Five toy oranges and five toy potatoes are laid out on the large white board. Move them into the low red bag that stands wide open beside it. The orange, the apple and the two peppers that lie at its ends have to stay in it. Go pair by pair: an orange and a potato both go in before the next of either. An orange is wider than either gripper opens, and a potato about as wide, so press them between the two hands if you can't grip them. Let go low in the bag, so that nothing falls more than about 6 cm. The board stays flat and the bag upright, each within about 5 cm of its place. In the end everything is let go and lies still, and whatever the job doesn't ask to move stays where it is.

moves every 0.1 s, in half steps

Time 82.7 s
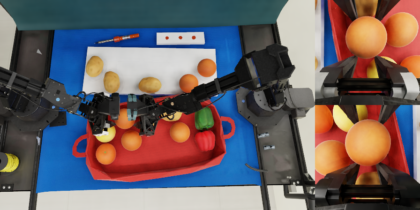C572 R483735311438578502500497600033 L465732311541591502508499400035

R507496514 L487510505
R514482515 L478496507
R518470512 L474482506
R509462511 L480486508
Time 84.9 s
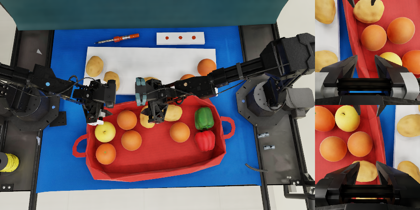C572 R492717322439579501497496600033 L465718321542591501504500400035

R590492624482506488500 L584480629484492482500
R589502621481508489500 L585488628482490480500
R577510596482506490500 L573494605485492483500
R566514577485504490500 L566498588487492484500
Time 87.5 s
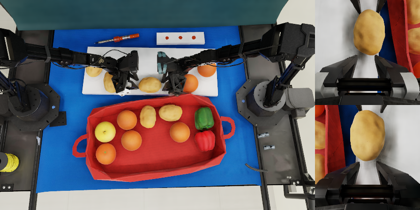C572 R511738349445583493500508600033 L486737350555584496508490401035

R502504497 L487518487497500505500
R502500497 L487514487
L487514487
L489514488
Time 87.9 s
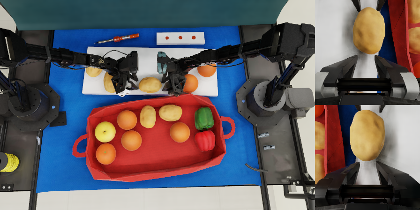C572 R511739349445583493500509600033 L485738349554584495508489401035

R488500497 L505512489
R473500496 L521508495
R466496496 L527498499
R468490498 L530490501
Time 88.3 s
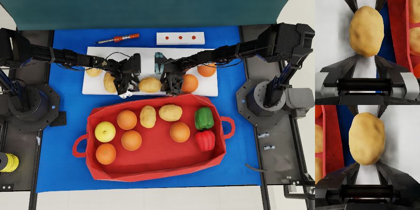C572 R509740349446584493501509600033 L487740348552585494508489401035

R479472498 L519474501
R487456498 L512456501
R488428499501498506500 L509428504
R488406499503498507500 L511404505502502494500
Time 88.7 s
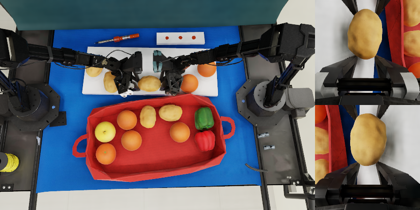C572 R509735348448585492501510599033 L487735347551586493509487401035

R487408501504498508500 L511408505502502494500
R487420501504498508500 L510420507503502495500
R486458503503498507500 L510458507504500493500
R486490503503498507500 L510490507504500493500
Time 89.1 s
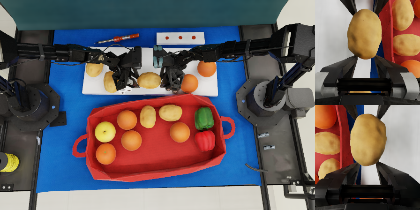C572 R509726348447585492500509600033 L487727347551586493507487401035

R486498503 L512498508502498494500
R488498504 L509498508
R489494505 L510494507
R489490505 L509490508
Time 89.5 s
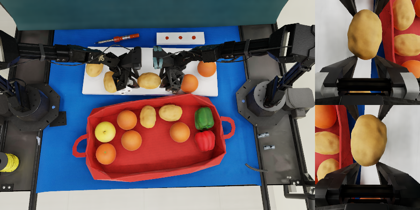C572 R508727348447584492499509600033 L487728347551586493507487401035

R489490505 L509490508
R489490505 L510490507
R492492502 L510490507
R492492502 L508490506
R489490502 L508490506
R491492503 L508490506
R491492503 L508490506
R491492503 L508490506
R491492503 L508490506
R491492503 L508490506
R491478503 L508476506
R491462503 L508462506
R491434496 L510432500
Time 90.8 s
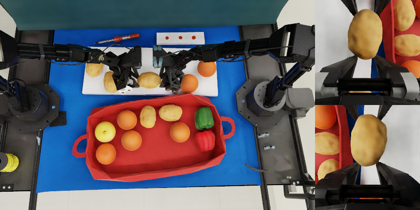C572 R508727348447585492500510600033 L487727348551586493508487401035

R492408490 L512406493504500493500
R497414452502494501500 L518414449505496489500
R502430412502488497500 L520432410505494486500
R506452381503482495500 L525458377503494485500
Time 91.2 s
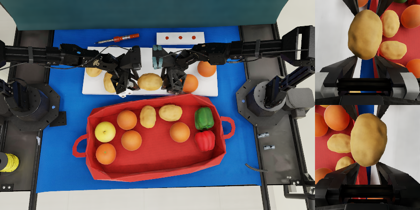C572 R510716339451587490498510599033 L489716338553584495513486402035

R504464372502482497500 L524474364504492483500
R504474380502484497500 L524482372504492483500
R504476384502486497500 L523482380505494482500
R502482397503488499500 L523490392507496483500
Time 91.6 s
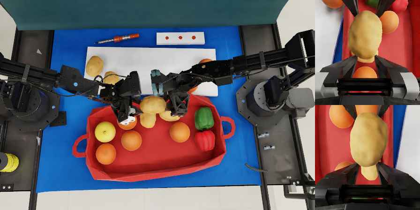C572 R513714318457589486490510599033 L492715314559581499521483404035

R502488405501488498500 L523502399507498486500
R500506418502492501500 L520518414508502491500
R500526425 L519528426509504494500
R498544446 L516540448506504495500
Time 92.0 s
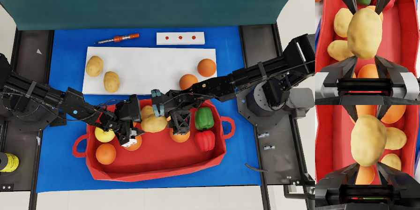C572 R514716303458590485486510598033 L494720299561579501522484404035

R499556466 L516546470506504495500
R499560487 L515546488505504496500
R495554497 L510546500504504498500
R493544503 L507538504
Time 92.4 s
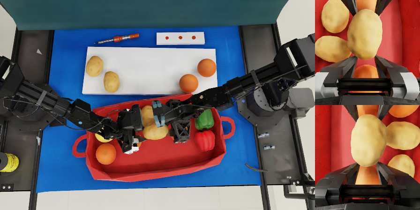C572 R515726299459590485485510598033 L495730295562579501522484404035

R492538504 L507532504505504496500
R493530507 L507522504505502496500
R494522505 L505516506
R500510507 L499506504
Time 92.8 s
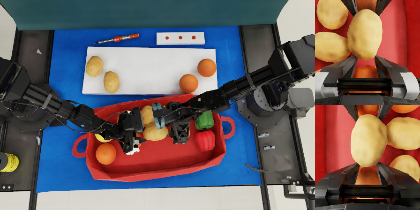C572 R515732299459590485485510598033 L495735295562578501522484404035

R509502508 L491500503
R518488510 L483490500
R520472509 L476478500
R513472506 L483476500
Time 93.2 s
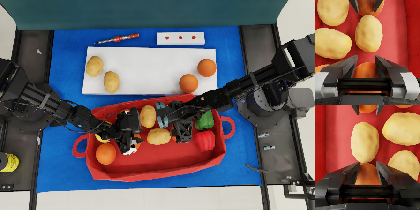C572 R518731300458590485485509598033 L492735295562579501521485403035

R507484504 L492480502
R501492506 L498486503
R501492506 L499488504
R501494503 L499488504
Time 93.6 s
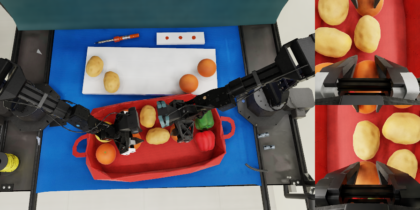C572 R518729301458590485485509598033 L492734295562578501521485404035

L499488504
L501490503
L499494502
hold
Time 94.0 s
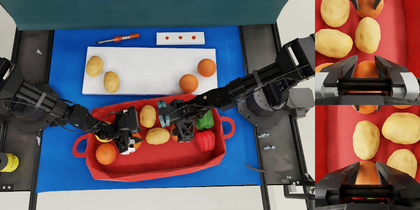C572 R518729301458590485485509598033 L492733295563578502521485403035

hold
hold
hold
R499482502 L500482500
R500462500 L500462500
